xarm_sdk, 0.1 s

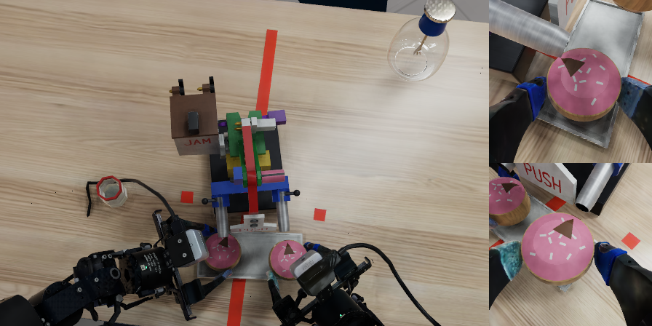R 201 -74 56, 62 56 -54, 68 -73 3, 60. L 206 30 24, 39 -77 -50, -89 -45 0, 60. Camera 60 -25 895, 32 4 -95, 12 -99 0
right.set_servo_cartesian([200.8, -74.1, 56.3, 177.3, -57.1, 45.4])
right.set_gripper_position(558)
left.set_servo_cartesian([206.4, 30.0, 23.7, -179.6, -59.7, -63.6])
left.set_gripper_position(558)

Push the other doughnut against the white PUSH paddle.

right.set_servo_cartesian([200.8, -74.3, 56.3, 177.2, -57.1, 45.5])
right.set_gripper_position(541)
left.set_servo_cartesian([206.4, 30.3, 29.6, -179.5, -59.6, -63.6])
left.set_gripper_position(533)
